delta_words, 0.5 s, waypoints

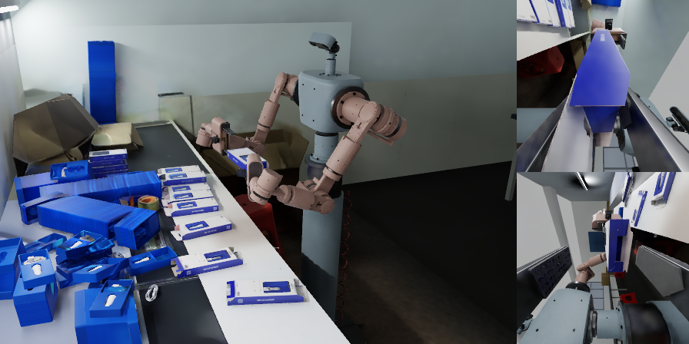R -109 569 1898, 41 0 -91, 0 100 0, 82. L -24 592 1704, -8 0 100, 0 -100 0, 29. Camera 874, 0 34 94, 100 0 0

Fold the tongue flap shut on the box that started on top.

R right 9 up 19 near 17 tipaway 0 L left 1 up 1 away 2 tipaway 0 close 4
